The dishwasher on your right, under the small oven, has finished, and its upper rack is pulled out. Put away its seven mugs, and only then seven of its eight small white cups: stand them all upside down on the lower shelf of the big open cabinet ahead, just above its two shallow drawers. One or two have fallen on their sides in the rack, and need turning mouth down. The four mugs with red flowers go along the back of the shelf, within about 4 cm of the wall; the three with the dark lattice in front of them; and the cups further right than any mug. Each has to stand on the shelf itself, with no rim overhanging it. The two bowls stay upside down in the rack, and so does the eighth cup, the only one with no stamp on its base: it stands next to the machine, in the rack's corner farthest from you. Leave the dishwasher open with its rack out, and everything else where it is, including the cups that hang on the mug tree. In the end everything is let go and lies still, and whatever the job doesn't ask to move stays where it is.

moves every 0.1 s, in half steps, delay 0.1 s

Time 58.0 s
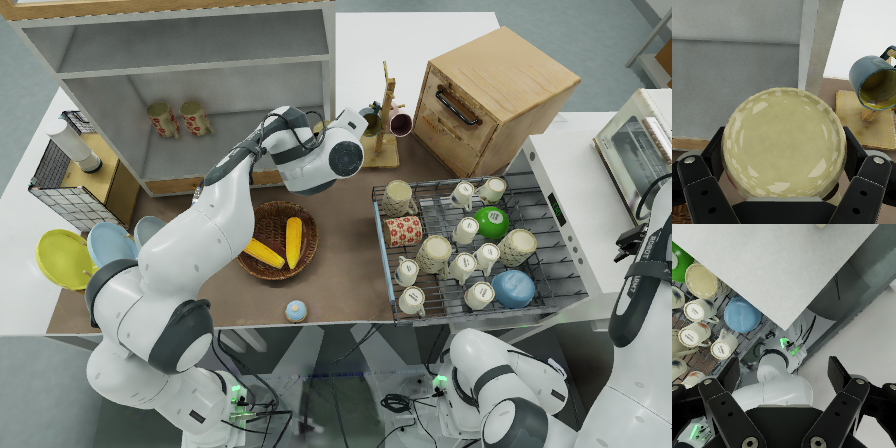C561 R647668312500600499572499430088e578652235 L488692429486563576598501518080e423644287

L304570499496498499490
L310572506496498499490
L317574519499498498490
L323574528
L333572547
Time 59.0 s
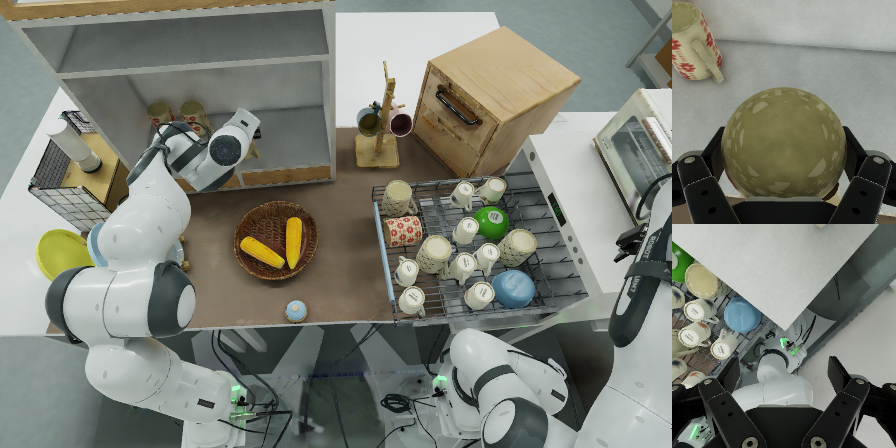C561 R647668312500600499572499430088e578652235 L420714451483565574598501522080e412645295

L418542663
L431536662
L448530644
L457522627
L463522604
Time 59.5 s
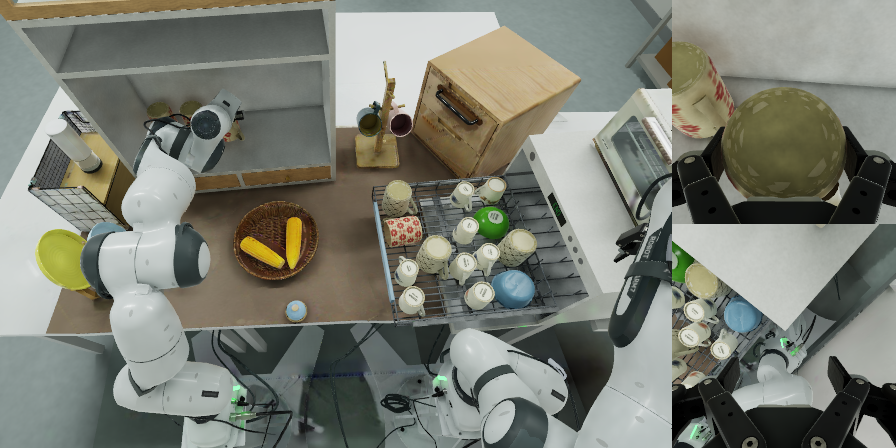C561 R647668312500600499572499430088e578652235 L404721477484565574598501520080e410657318

L467524588
L475528566
L481532551
L488534532
L491532518
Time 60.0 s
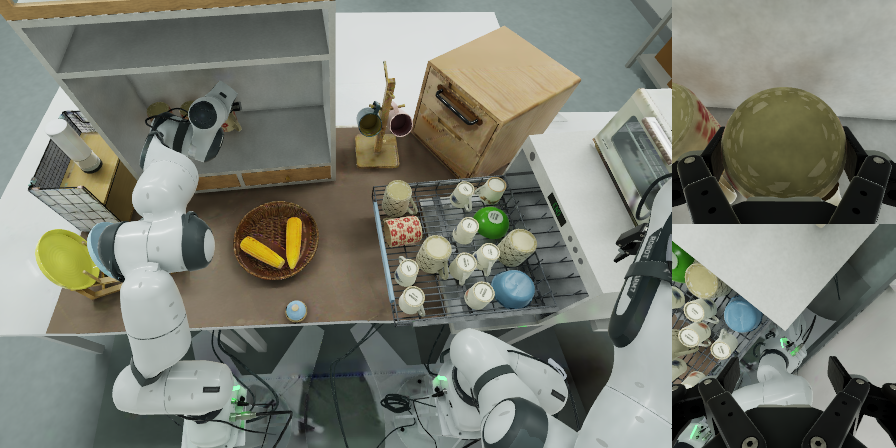C561 R647668312500600499572499430088e578652235 L399726491484564575598501520080e407668329

L496522509
L495512503
L496504499
L497502497
L497502495
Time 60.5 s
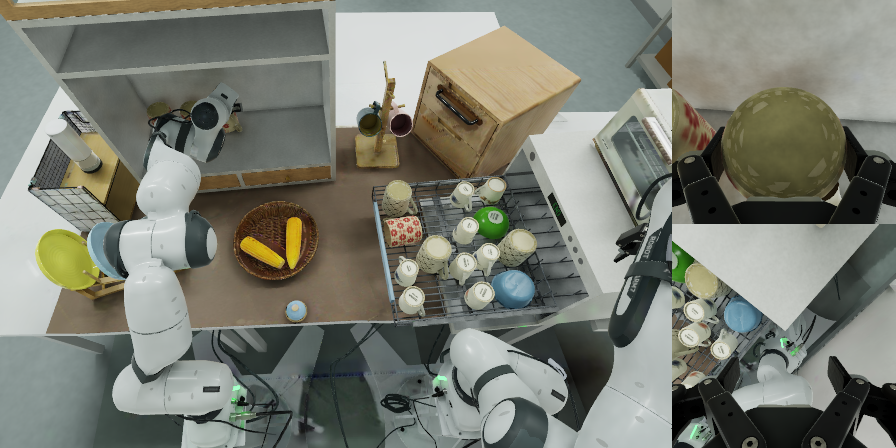C561 R647668312500600499572499430088e578652235 L398729493484564575598502520080e407672332

L495504495
L497504495
L497504495
L499504496
L501504496
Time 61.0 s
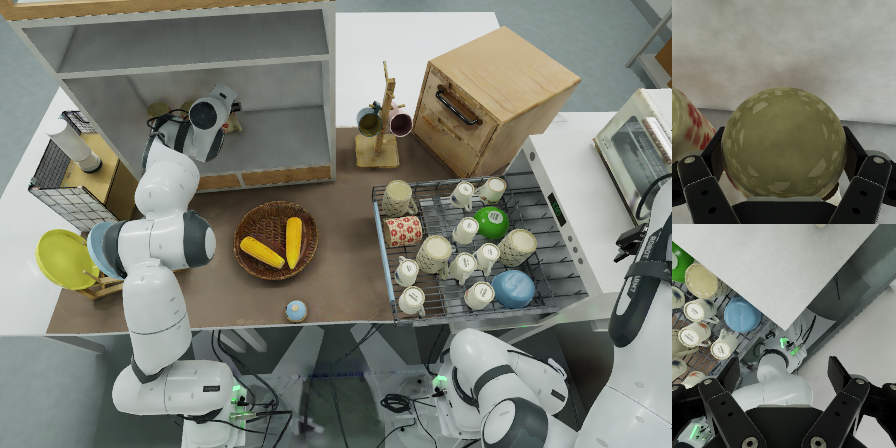C561 R647668312500600499572499430088e578652235 L398729493484564575598500521080e406672332

L501502496
L501502496
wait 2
L501500496499498502514
L501500496499498502509
L501500496499500502509
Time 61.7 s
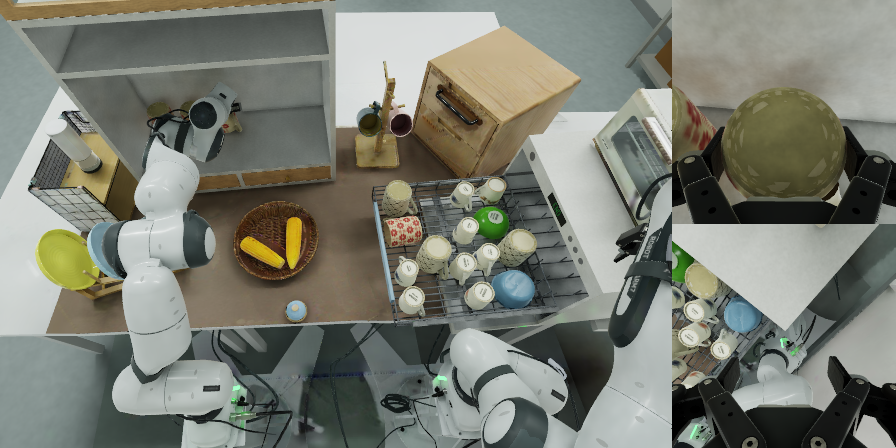C561 R647668312500600499572499430088e578652235 L398729493484565575598500521082e406672332

L499500498499500502505
L499502498
L499506498
L499506498
L499506498
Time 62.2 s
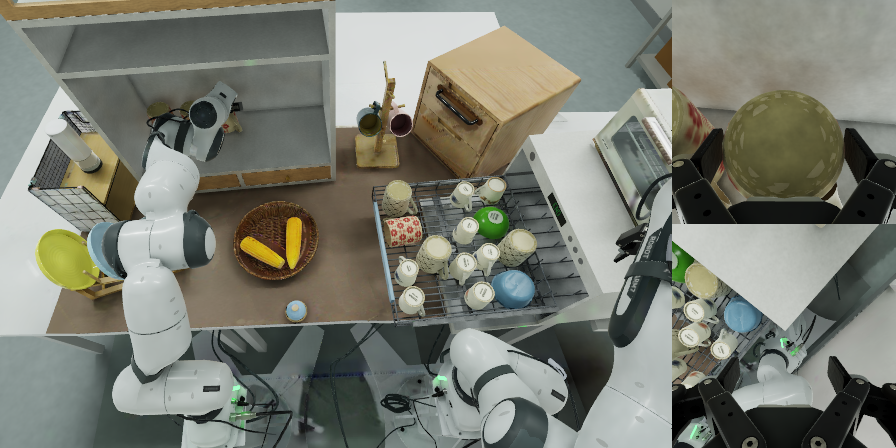C561 R647668312500600499572499430088e578652235 L398728493484564575598500521088e406671332

L499506498
L499506498
L499504498
L503500488
L505496481
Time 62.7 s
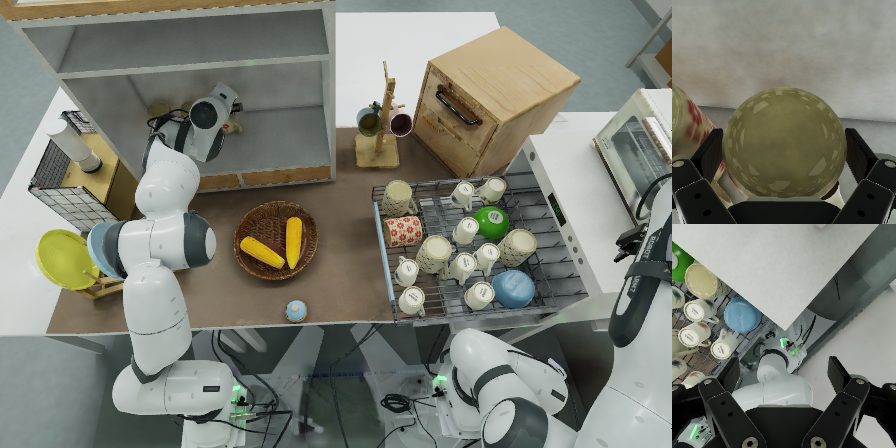C561 R647668312500600499572499430088e578652235 L398729493484565574598500521088e406671332

L506492470
L507486465
L509482457
L511480451
L515480436
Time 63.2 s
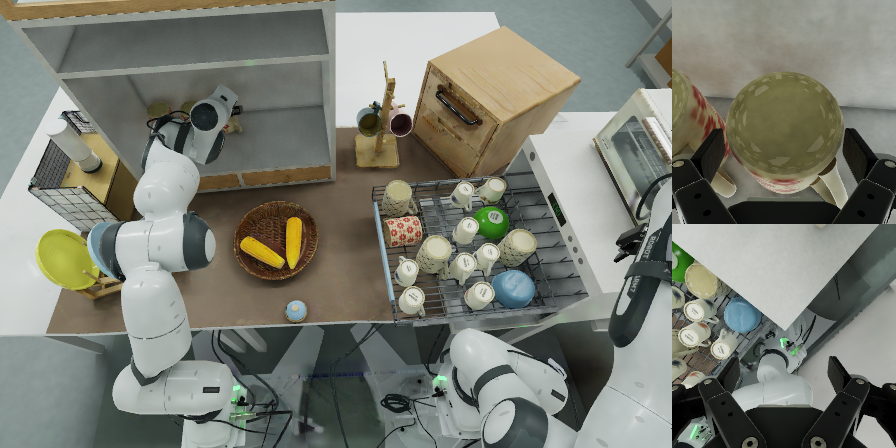C561 R647668312500600499572499430088e578652235 L398729489483566573598502520088e408667329

L519478420503498495500
L526476391503498495500
L530474367503498495500
L545474351
L558476341503500495500
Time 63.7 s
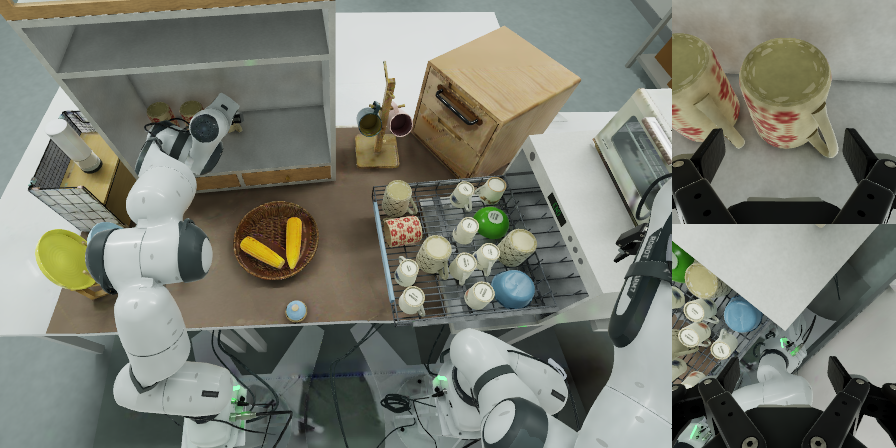C561 R647668312500600499572499430088e578652235 L401726475482565574598503521088e410658318

L585476340502500492500
L607478344502500492500
L634478351502500492500
L649478357500498492500
L661476366496498493500
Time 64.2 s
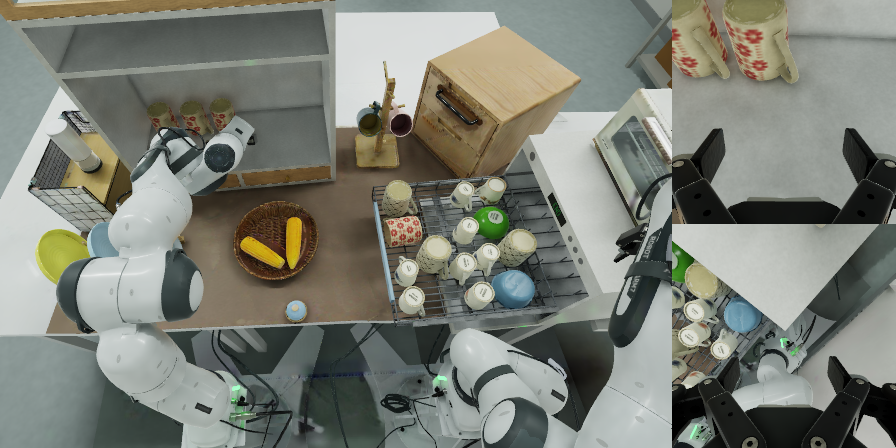C561 R647668312500600499572499430088e578652235 L418722449483565574598503520088e413646297

L667472376494498492500
L670472387491498494500
L672472396489498493500
L676476403487498493500
L678478410486496492500
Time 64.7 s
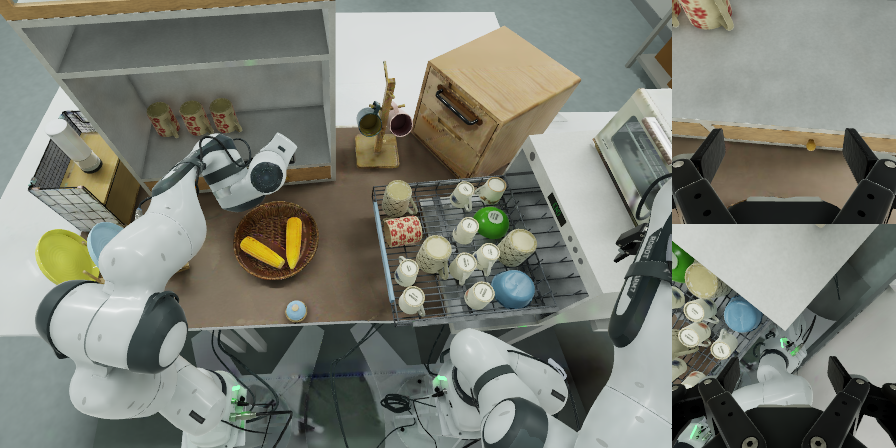C561 R647668312500600499572499430088e578652235 L450719428484569570598502520088e413641282

L681478417486496492500
L683474426487496493500
L688472435491496494500
L693476443495496495500
L699482449497496495500
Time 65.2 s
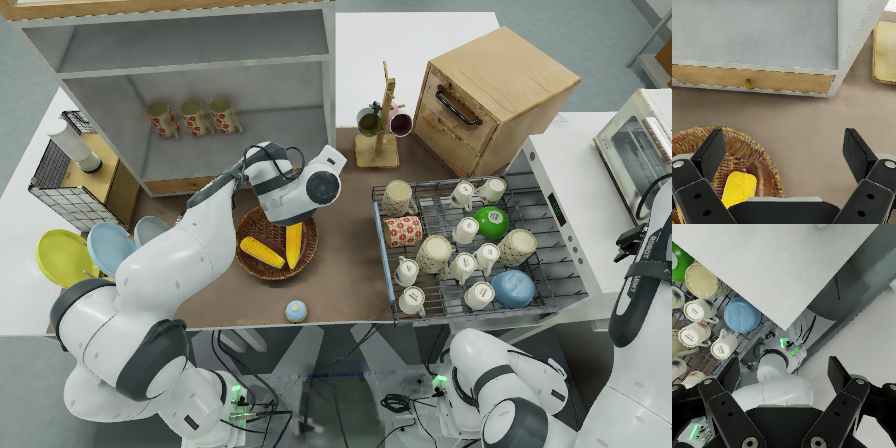C561 R647668312500600499572499430088e578652235 L483715409486576564598502520088e418641279

L704488454499496496500
L708494457499496496500
L711496460500496494500
L705502468500496494500
L696506477500494494500
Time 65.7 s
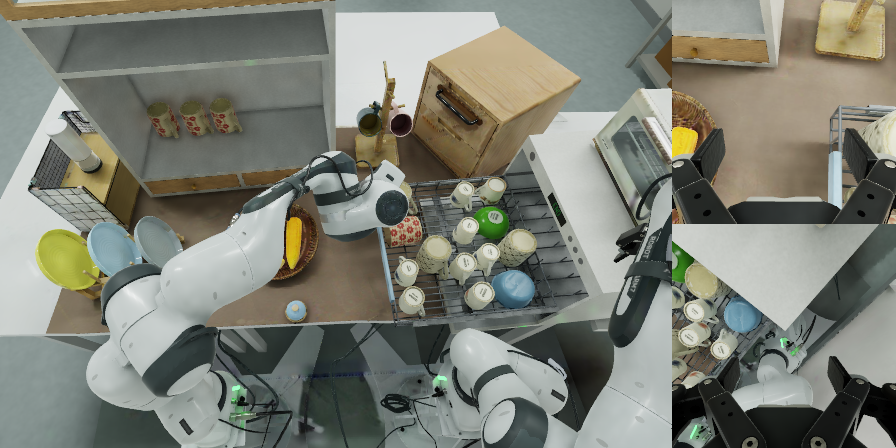C561 R647668312500600499572499430088e578652235 L517713395486576564598502519088e430645283

L672514491499494496500
L650520504499494496500
L612526521500496494500
L583530532500496494500
L554520533500496494500
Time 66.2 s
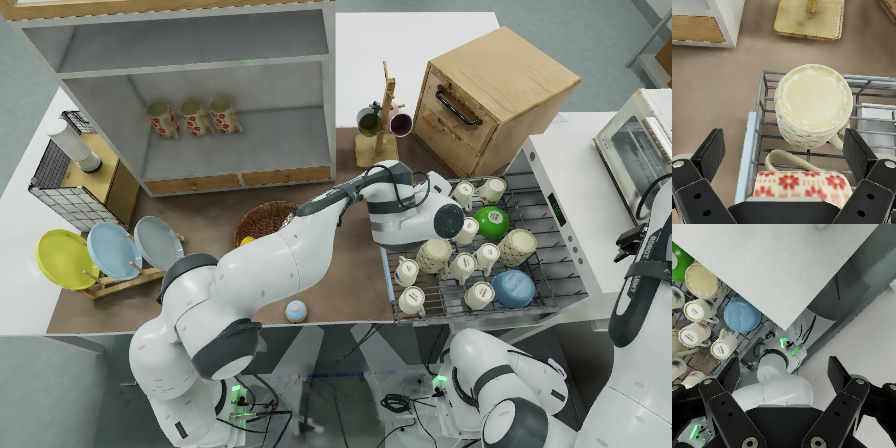C561 R647668312500600499572499430088e578652235 L541716390486576563598502519088e445652290

L537508524502496494500
L528498518502496494500
L523494514502496494500
L520494511502496494500
L520498511502496494500
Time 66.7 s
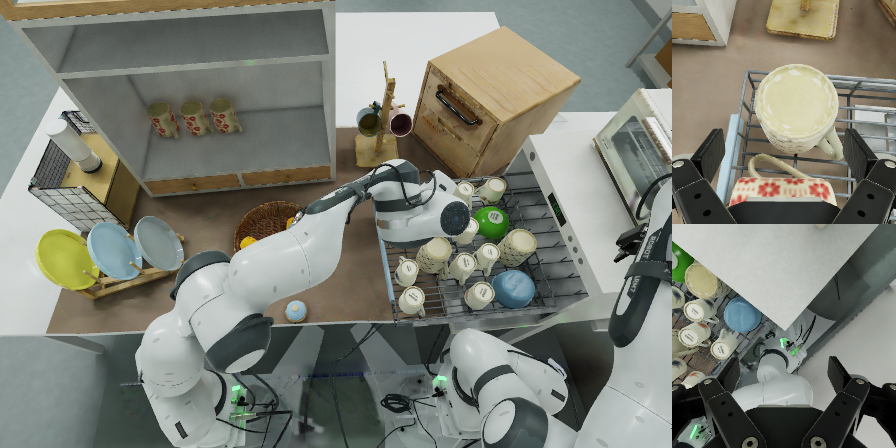C561 R647668312500600499572499430088e578652235 L544718393486576563598502520088e449656293

L518502509
L515504506
L509504504
L503500503
hold
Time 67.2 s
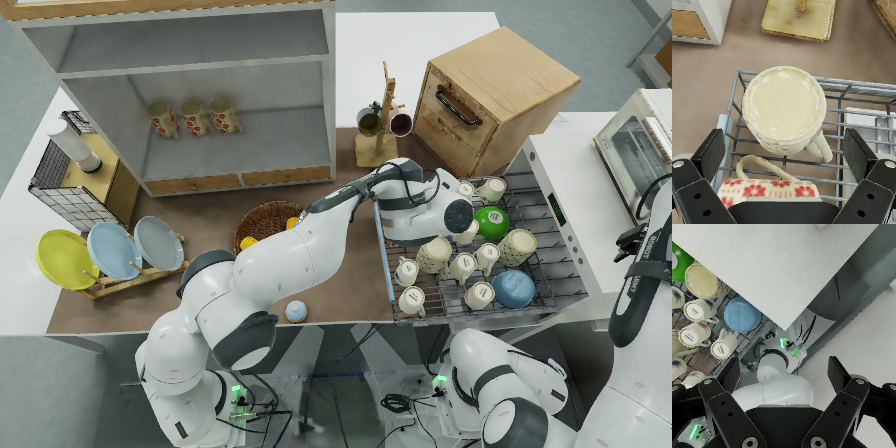C561 R647668312500600499572499430088e578652235 L547719394486577563598500522088e451657294

L496496499
L497496497
L497498497
L497498497
L497498497
L497498497
L497498497
L497500497
L495506505
L493514513
L490524522
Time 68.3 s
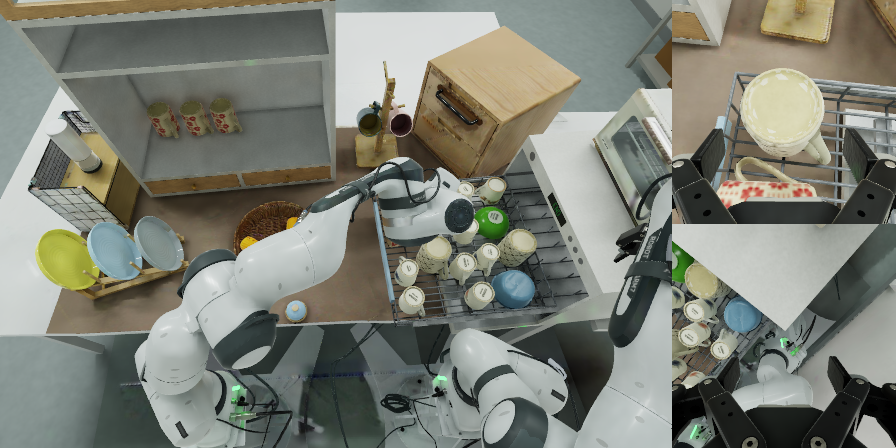C561 R647668312500600499572499430088e578652235 L547718394486576563598500522088e451658295

L489532528
L493540533
L499544537
L503546538
L504544538
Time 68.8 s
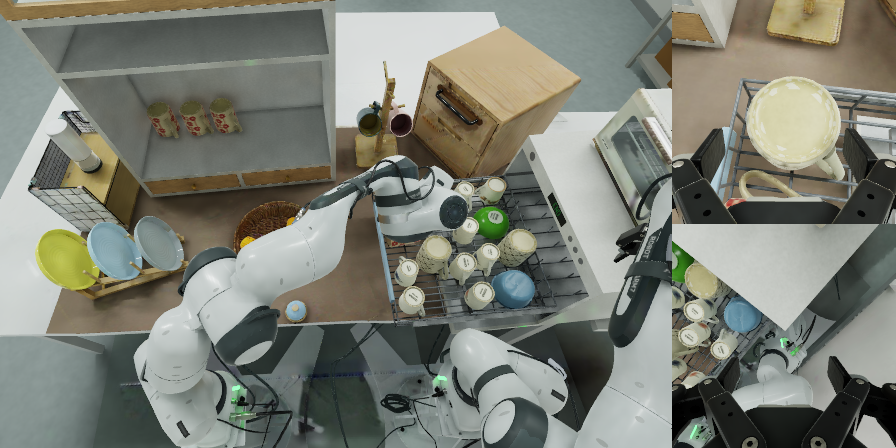C561 R647668312500600499572499430088e578652235 L544722398484576563597501523088e451658297

L505540534
L507536531
L506532526
L505528522
L506520518
